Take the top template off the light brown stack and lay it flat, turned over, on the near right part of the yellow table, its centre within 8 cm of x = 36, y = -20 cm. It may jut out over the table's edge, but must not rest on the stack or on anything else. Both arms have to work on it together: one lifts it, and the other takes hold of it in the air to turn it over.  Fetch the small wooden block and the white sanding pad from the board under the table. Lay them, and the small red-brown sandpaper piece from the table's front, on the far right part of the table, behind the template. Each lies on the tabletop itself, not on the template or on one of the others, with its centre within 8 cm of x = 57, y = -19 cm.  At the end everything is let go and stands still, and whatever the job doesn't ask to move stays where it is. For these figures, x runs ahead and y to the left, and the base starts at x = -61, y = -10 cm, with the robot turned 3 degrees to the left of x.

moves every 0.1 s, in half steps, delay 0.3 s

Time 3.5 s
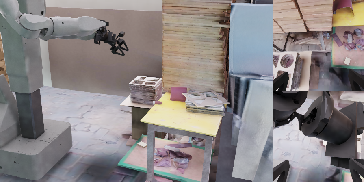C520 R450612767509563577599500488090e359570658 L482630778578562486471515406089e335601813 E500551

R501494497
R501494497
R501494497
R501496497
hold
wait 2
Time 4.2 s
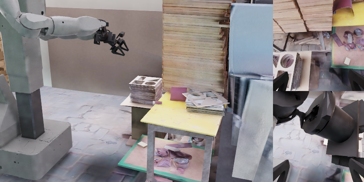C520 R450612767509563577599501488090e359570657 L482630778578562486471515406089e335601813 E500551

L499510498e501500502
L500536487499506503500e506498505
L497574478496512508500e514498510
L493608473495516510500e520498517
L488628476493516511500e523496520
L481640485493516513500e526496521
L472648498496516514500e528494523
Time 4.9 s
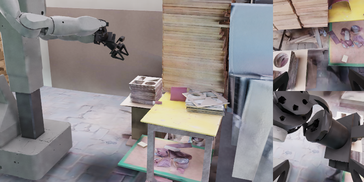C520 R450612767508563577599501488090e360569657 L481643774574564480464512407089e337601815 E500551

L468642510496516514500e529494524
L467626521497512511500e526494523
L470604531499508509500e523494520
L476578529498508507500e517494515
L485546519499504504500e514496510
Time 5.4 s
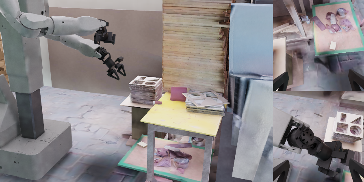C520 R450612767508563577599501488090e360569657 L473679772563570466451502413089e342600820 E500551

L499514509e508498504
L505496496
L507492496
L505494496
L503496497
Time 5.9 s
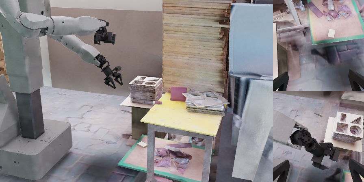C520 R450612767508563577599501488090e360569657 L468691776558573464448499415089e344599823 E500551

L503496495
L503496497
L501496497
hold
hold
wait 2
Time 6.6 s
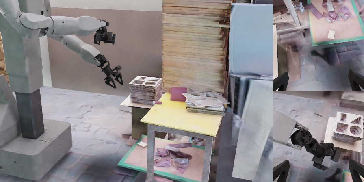C520 R450612767508563577599501488090e360570657 L469690776559572463448499415089e345600822 E500551

R500512500e502512499 L500516500e503514501
R500526500e503526501 L500530500e503528501
R500540500e503538501 L501540502e502540499
R498548501e501546502 L500544500e500544500
R498550501e501548502 L500546500e500546500
R498550501e501548502 L501546502e501546502
R499548503e501548502 L501548502e500546500
R499548503e501548502 L501546502e500546500
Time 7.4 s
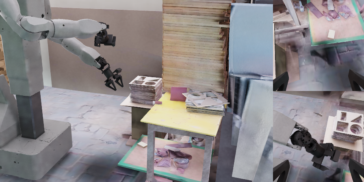C520 R450618766509563577599500489090e360575657 L469696775559572463448499415089e345605822 E500551

R498548501e501548502 L501546502e500546500
R498548501e501548502 L501546502e500546500
R499548503e501546502 L498548501e500546500
R498550501e501546502 L498548501e501546502
R498548501e501548502 L501546502e501546502
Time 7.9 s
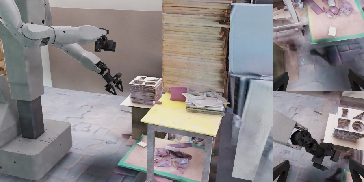C520 R450626766509563577599500489090e360584657 L469705775559572463448499415089e345614822 E500551

R500548500e501548502 L501546502e500546500
R500548500e501548502 L500546500e500546500
R498548501e501548502 L500548500e500546500
R498548501e501548502 L499548503e500546500
R498548501e501548502 L501546502e500546500
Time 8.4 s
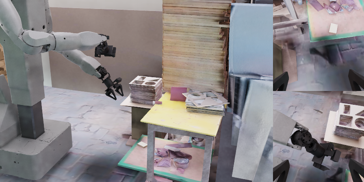C520 R450635767508564577599501489090e360593657 L469713775559572463448499415089e345623822 E500551

R500548500e501548502 L501546502e501546502
R500550500e501548502 L501546502e501546502
R498548501e501548502 L501548502e500546500
R499548503e501546502 L498548501e500546500
R499548503e501546502 L501546502e500546500
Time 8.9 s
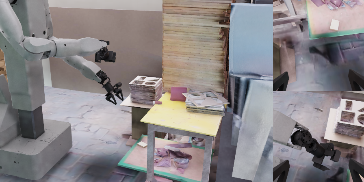C520 R450644767508564577599501489090e360602657 L469722775559572463448499415089e345632822 E500551

R500548500e501548502 L501546502e500546500
R500546500e501548502 L501546502e500546500
R498548501e501548502 L501546502e501546502
R499548503e501548502 L498548501e501546502
R498548501e501548502 L498548501e500546500
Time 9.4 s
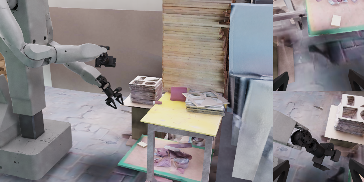C520 R450653767508563577599501489090e360610657 L469731775559572463448499415089e345640822 E500551

R500548500e501546502 L500548500e500546500
R498548501e501548502 L501546502e500546500
R500548500e501548502 L501546502e500546500
R500548500e501546502 L500546500e500546500
R498536501e501534502 L498536501e500534500
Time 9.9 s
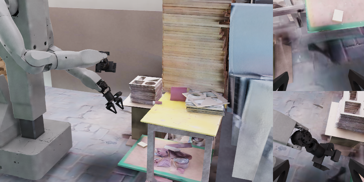C520 R450662767508563577599501489090e360619657 L469740775559572463448499415089e345649822 E500551

R500524500e501524502 L501522502e500522500
R500514500e501514502 L501512502e501514502
R501510502e503512501 L502508499e501512502
R501510502e502512499 L502508499e501514502
R501510502e503512501 L501512502e500514500
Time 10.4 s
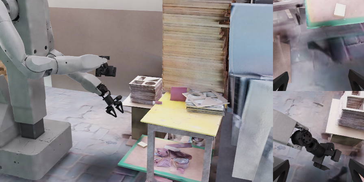C520 R450668766508564577599501488090e360625657 L469746776559572463448499415089e345654822 E500551

R501508502e503510501 L501510502e500512500
R501508502e503512501 L500510500e499512503
R501508502e502512499 L500510500e499514503
R501510502e503512501 L501512502e499514503
R501508502e503510501 L500510500e500512500
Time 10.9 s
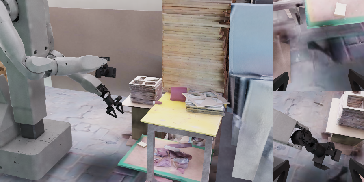C520 R450669766508564577599501488090e360626657 L469747776559572463448499415089e345655822 E500551

R501508502e503510501 L498510501e498512501
R501508502e503512501 L500510500e499514503
R501510502e502514499 L500510500e499516503
R501510502e502512499 L499512503e499514503
R501508502e503510501 L499510503e500512500
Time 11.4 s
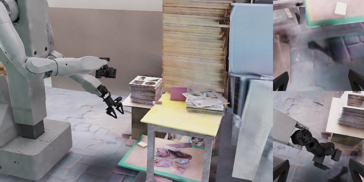C520 R450670766508564577599501488090e360627657 L469748776559572463448499415089e345657822 E500551

R501508502e503510501 L499510503e498512501
R499510503e502512499 L498512501e499514503
R500510500e502512499 L498512501e499516503
R502508499e503512501 L499512503e499512503
R503504501e503506501 L500506500e500508500
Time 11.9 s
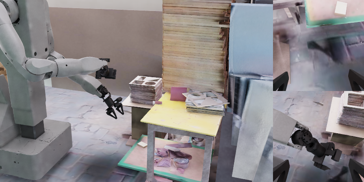C520 R450672766508563577599501488090e360628657 L469749775559572463448499415089e345658822 E500551

Re503504501 L500506500e500506500
Re503504501 L498506501e500506500
Re503504501 L499504503e499504503
L499504503
L500504500
hold
L500504500
L498504501
L498504501
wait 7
B504498501
B509496501
B513493500
B516491500
B517490500
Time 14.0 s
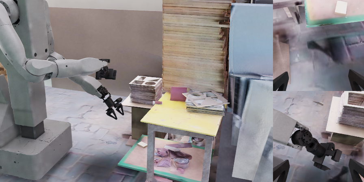C520 R450672766508563577599501488090e360629657 L469750775559572463448499415089e346659822 E500551

B518490500
R500504500 B518490500
B518490500
B518490500
L500504500 B517490500
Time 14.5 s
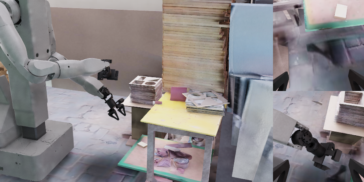C520 R454672762508563577599501488090e364629653 L474750771559572463448499415089e349659818 E500551

L500504500 B517490500
B517490500
L500504500 B518490500
L500504500 B518490500
L500504500 B518490500
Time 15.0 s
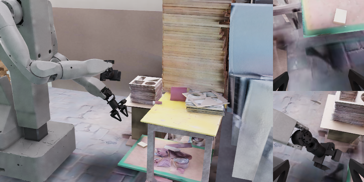C520 R459672758508563577599501488090e369629649 L478750767559572463448499415089e354659814 E500551

L500504500 B518489500
B517489500
B517489500
B517490500
B518490500
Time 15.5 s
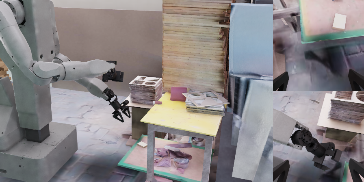C520 R463672754508563577599501488090e373629645 L482750763559572463448499415089e358659810 E500551

B518490500
B518490500
B518490500
B517490500
B517490500
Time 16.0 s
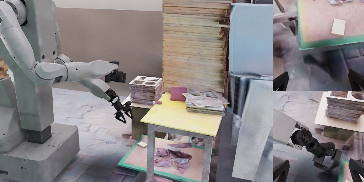C520 R467672749508563577599501488090e377629640 L487750758559572463448499415089e363659805 E500551

B517490500
R498504501 B517490500
B518490500
B518490500
B518490500
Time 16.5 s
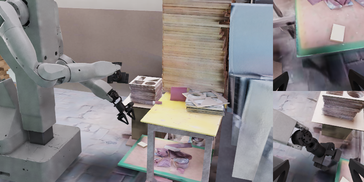C520 R471672746508563577599501488090e381629636 L491750754559572463448499415089e367659801 E500551

B518490500
B517490500
B517490500
B517490500
B517490500
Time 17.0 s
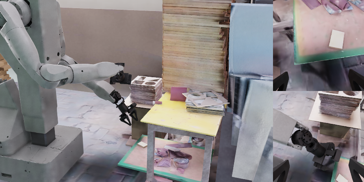C520 R476672741508563577599501488090e386629632 L496750750559572463448499415089e371659797 E500551

B518490500
B518490500
B518490500
B518489500
B517489500
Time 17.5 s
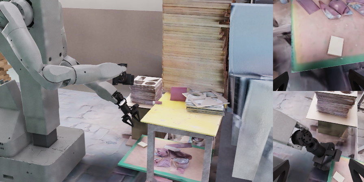C520 R481672737508563577599501488090e390629627 L500750745559572463448499415089e376659792 E500551

B517489500
B517490500
B517490500
B518490500
B518490500
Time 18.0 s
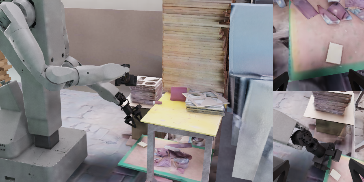C520 R484672733508563577599501489090e394629623 L504750741559572463448499415089e380659788 E500551

B518490500
B518490500
B517490500
B517490500
B517490500
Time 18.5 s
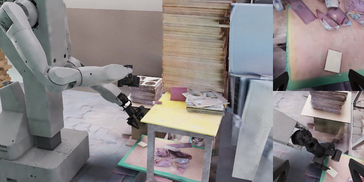C520 R489672728508563577599501489090e399629619 L509750737559572463448499415089e384659784 E500551

B518490500
B518490500
B518490500
B518490500
B517490500
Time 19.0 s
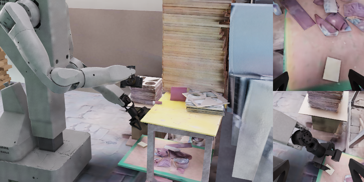C520 R494672724508563577599501489090e403629614 L513750732559572463448499415089e389659779 E500551

B517490500
B517490500
B517490500
R499504498 B518490500
B518490500
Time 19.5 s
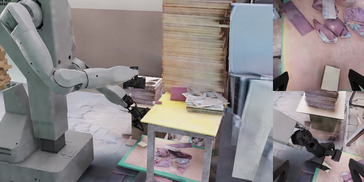C520 R498672719508563577599501489090e408629610 L517750728559572463448499415089e393659775 E500551

B518489500
B518489500
B517489500
B517490500
B517490500
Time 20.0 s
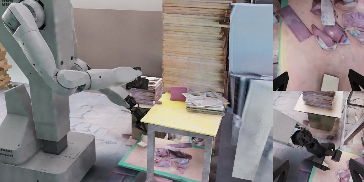C520 R502672715508563577599501489090e412629606 L521750724559572463448499415089e397659771 E500551

B518490500
B518490500
B518490501
B518490500
B517490500
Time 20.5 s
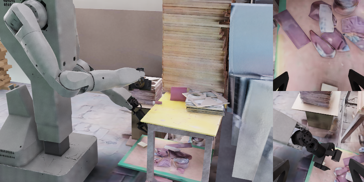C520 R507672711508563577599501489090e416629601 L526750719559572463448499415089e402659766 E500551

B517490500
B517490500
B518490500
B518490500
B518490500
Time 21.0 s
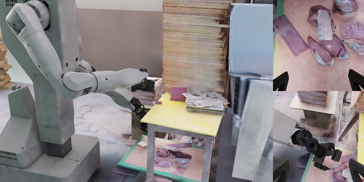C520 R511672706508563577599501489090e421629597 L530750715559572463448499415089e406659762 E500551

B518490500
B517490500
B517490500
B517490500
B517490500
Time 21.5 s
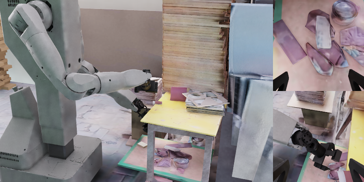C520 R515672702508563577599501489090e425629593 L535750711559572463448499415089e411659758 E500551

B518489500
R500504500 B518489500
B518489500
L500504500 B518490500
B518490500
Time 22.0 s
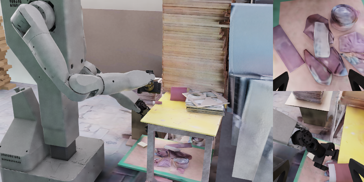C520 R520672698508563577599501489090e430629588 L539750706559572463448499415089e415659753 E500551

B517490500
B517490500
B517490500
B517490500
B518490500
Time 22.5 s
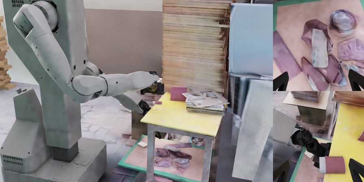C520 R524672693508563577599501489090e434629584 L544750702559572463448499415089e419659749 E500551

B518490500
L500504500 B513492500
B509494500
B505496500
hold
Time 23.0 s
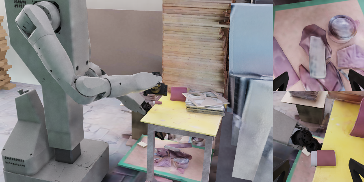C520 R528672689508563577599501489090e438629580 L548750698559572463448499415089e423659745 E500551

hold
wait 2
R505524515496498499500 L508532498497500499492
R507544529494496500500 L518560496496500495492
R506538525496496499500 L514550498
R505530536497496499500 L519544486497500497492
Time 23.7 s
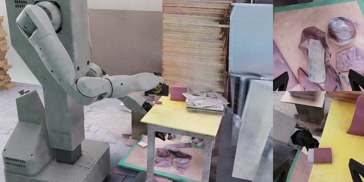C520 R529673688508564576599501489090e440630580 L549751697560571463448500415086e426659742 E500551

R512538536494498500500 L527554485496500495492
R512534524494498500500 L520546491499500498495
R501530516 L512530490
R502532506 L510526491
R504532499 L500534500
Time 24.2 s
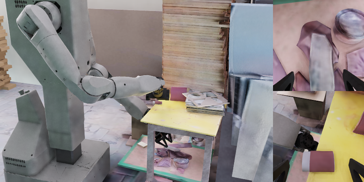C520 R531682694506568573600501491090e442630586 L552764698562569463449499414072e435658736 E500551

R501528497 L499520496
R498516501500500500460 L502506493497500499460
R500510500500502500460 L504502492497500499460
R500506500500502500463 L503502495500500500469
R498506501500500500484 L501502497500500500490
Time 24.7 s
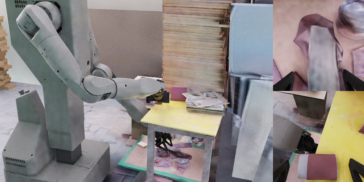C520 R531687695506568573600501492076e443631589 L553770697562569462449499414058e442656731 E500551

R498508501500500500487 L502502499500500500491
R498506501500500500487 L500504500500500500491
R498506501500500500487
R498460501 L502470499
R498460501 L500458500
R501428504 L500428500
R509450495 L493458513
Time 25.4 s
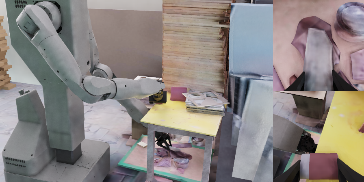C520 R530686696506568573600501492053e443631588 L553768695561569462449499414038e440657732 E500551

R506470494 L490484514
R505496496 L491510511
R499504498 L497506503
hold
L498504501
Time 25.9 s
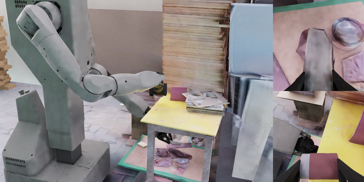C520 R532676696507568573600499491053e444629586 L553758696562568461448499415038e432658738 E500551

L498504501
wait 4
R499504498
hold
hold
L500504500
hold
R518502459502514499490 L469494516500502500490
R518502459502514499490 L464494518
R529504426500524500490 L437494533
R520508450500516500490 L446506534
R522504438503522501490 L432492538500504500490
R534502416502530499490 L421488542
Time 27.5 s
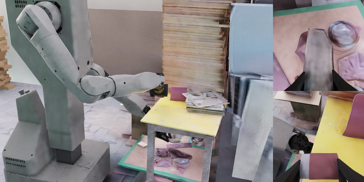C520 R535676688513567573598499483053e441630582 L549755697562568461447499415038e426659742 E500551

R522504438502522499490 L446482530
R524510423502522499490 L431494539503502501490
R533506412502530499490 L413492542501504502490
R541502397504536501490 L410470541499506498490
R541506391503536501490 L401480552
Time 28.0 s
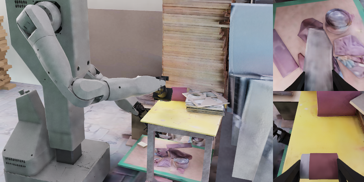C520 R542675672528565571593499464053e434631575 L534752706561569460446499416038e409657754 E500551

R548510399502538499490 L409472550503504501490
R552514414502536499490 L421460536
R561518434501536504490 L442444523497504497490
R570516450499538504490 L455434518494504494490
R581512472499538504490 L475418512495502491490
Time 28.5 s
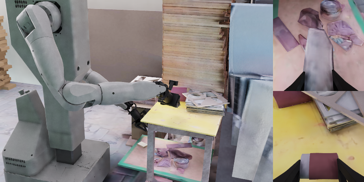C520 R555673647550562560577499436053e429633572 L513742715561567458444499417038e392652766 E500551

R585510484499536504490 L483408505495502491490
R588512487499536504490 L489402497494504494490
R590510486499536503490 L491404497494504494490
R595504482499536503490 L493402498496502493490
R595506482499536504490 L494400495495502491490
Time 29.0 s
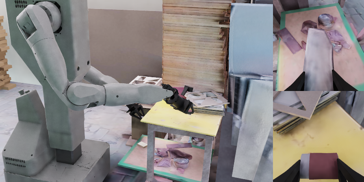C520 R574678635564566539552500414052e435634583 L509720716565561454443499418038e380645775 E500551

R590522486501528502490 L491400492495504491490
R584538492500518500490 L492402496496504493490
R549546495500510500490 L495402497496502493490
R517544501 L496402493493502492490
R503526510 L502418480493504492490
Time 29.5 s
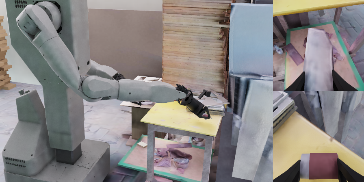C520 R596683627571567519526500403052e448631599 L509694716568554451442500419038e373639780 E500551

R498524501 L508430472494504494490
R500512500498500501521 L524450457
R500506500498498501521 L535462445501502502490
R500502500498500501516 L552476425
L562486417502500499490
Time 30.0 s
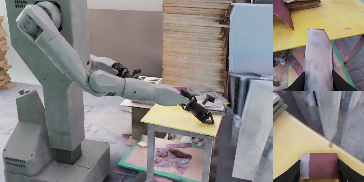C520 R598689628571568518524500403056e453628605 L510675712570549448441499420038e374638781 E500551

R487460492 L569496413503500501490
R472418479 L569502413
R448412462509504495500e432540417 L573500412503500501490
R426444438515512493500e410552415 L574500409
R400478429519514494500 L574500408503500501490
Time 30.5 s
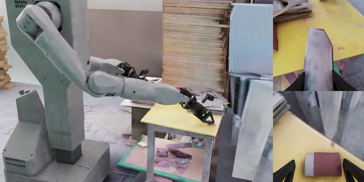C520 R595680630571567520527501404072e448631601 L522673693568552448440498420038e389649771 E500551

R383502436520514496500 L576500407503500501490
R383498447522514495500 L573500406503500503490
R383486449523516493500e370554459 L573500406
R384474451524516490500e368546462 L571498406503500501490
R383474449524514490500e368540466 L568500409503500503490
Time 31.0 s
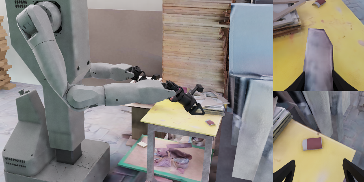C520 R576668615578559521516514402072e427641586 L537675672566556450440499420038e408657754 E500551

R388480449525514492500e373534477 L568500411
R392484463527512493500e378530486 L568498411501500502490e583498430
R403488485534506494500e394526496 L566500410501500504490e583494430
R414490500537502492500 L566500410
R428496510538498494500 L569498413503500501490
